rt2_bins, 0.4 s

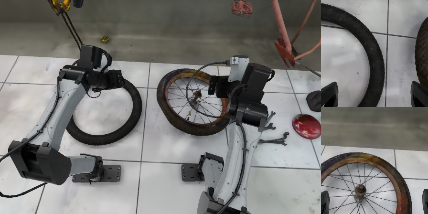R 268 -272 330, 85 1 -52, 2 -100 1, 98. L 321 146 238, 51 -24 -83, 0 -96 28, 75. Camera -140 -39 867, 48 0 -88, -1 -100 0

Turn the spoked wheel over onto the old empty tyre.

0 128 128 128 128 128 128 0 137 99 108 105 128 130 62
